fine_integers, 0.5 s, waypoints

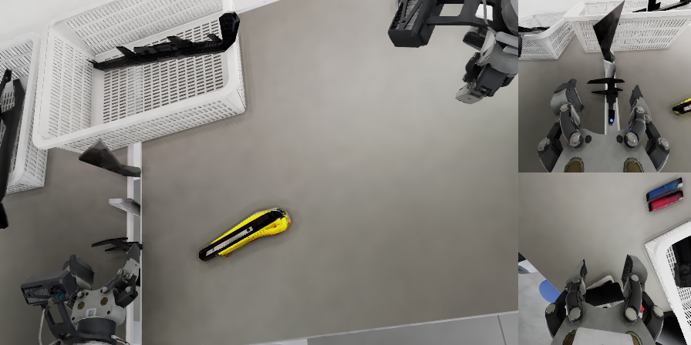R 505 -214 131, 12 39 -91, 95 -31 0, 66. L 268 330 57, 95 25 -21, 25 -97 -4, 87. Camera 161 -207 727, 32 38 -87, 12 -93 -36
50509,-21378,13122,-23085,-16785,-4892,6577,26837,32974,5728,-22909,-2473,-18486,8724

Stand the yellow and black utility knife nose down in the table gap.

50516,-21399,13111,-22949,-16843,-4863,6616,24856,26079,6140,-27403,1181,-15970,7016
